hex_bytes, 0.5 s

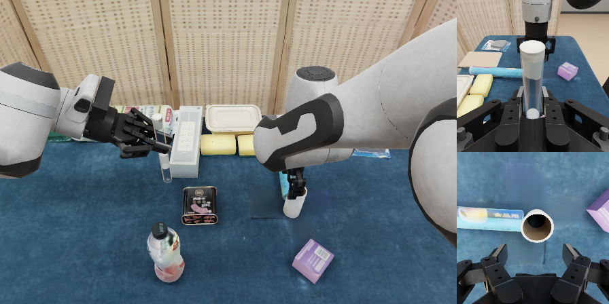R 164 674 510, 1 100 0, 6 0 -100, 72. L -134 524 501, 87 49 6, 7 0 -100, 20. Camera 799, 1 74 67, 100 -2 0

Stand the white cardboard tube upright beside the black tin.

91E81C8048037E27EB270800800800800800800FF6
